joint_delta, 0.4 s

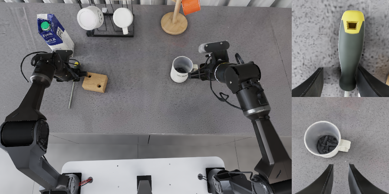R joints 12 87 -81 0 59 1, 372 -221 184, 52 10 -85, 19 -98 0, 20. L joints 1 114 -87 -1 58 2, 429 302 15, 17 0 -99, -1 -100 0, 42. Camera 66 1 789, 33 -2 -94, -3 -100 1

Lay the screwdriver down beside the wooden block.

L499400507499543498501
